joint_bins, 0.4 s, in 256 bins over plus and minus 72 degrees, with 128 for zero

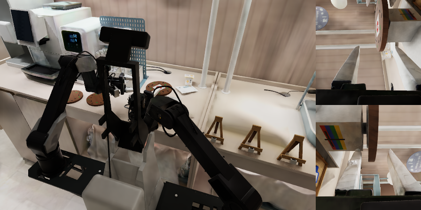R joints 58 157 -88 -75 -69 -98, 433 48 139, 98 -21 0, 0 0 100, 41. L joints 1 138 -59 -71 -75 100, 458 173 157, 29 -96 -5, 0 5 -100, 59. Camera -317 -201 652, 76 26 -59, 32 -95 0

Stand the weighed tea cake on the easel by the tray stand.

127 129 128 126 128 127 0 128 128 128 128 128 128 155
